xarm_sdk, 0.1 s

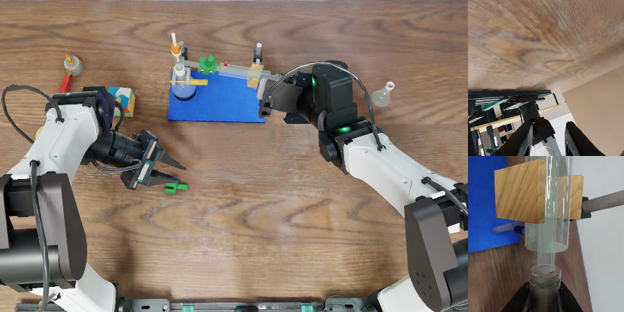R 453 -79 148, 75 37 -54, 64 -21 74, 18. L 262 134 133, -16 -78 -60, 82 -44 36, 24. Camera 31 33 906, 32 -1 -95, -1 -100 1
right.set_servo_cartesian([452.6, -79.2, 148.4, 126.4, -23.3, 100.0])
right.set_gripper_position(162)
left.set_servo_cartesian([262.0, 133.9, 133.4, 148.7, 45.4, 38.2])
left.set_gripper_position(221)

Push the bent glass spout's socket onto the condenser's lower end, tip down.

right.set_servo_cartesian([452.5, -74.2, 149.8, 126.4, -23.5, 99.9])
right.set_gripper_position(0)
left.set_servo_cartesian([262.0, 133.9, 133.4, 148.7, 45.5, 38.3])
left.set_gripper_position(223)
